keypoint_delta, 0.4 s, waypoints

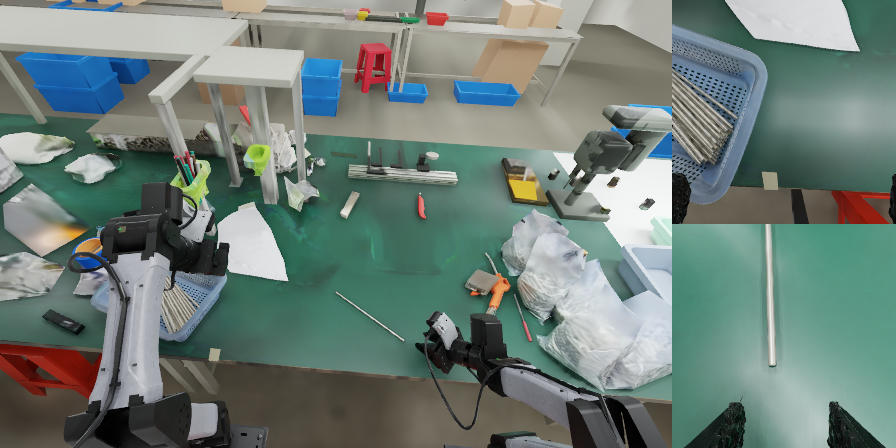R 264 824 362, -58 63 51, 68 3 74, 41. L -271 557 416, 1 88 48, 100 2 -5, 94. Camera 877, 2 72 70, 100 -3 0

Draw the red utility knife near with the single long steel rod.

R497499500494490502484488499
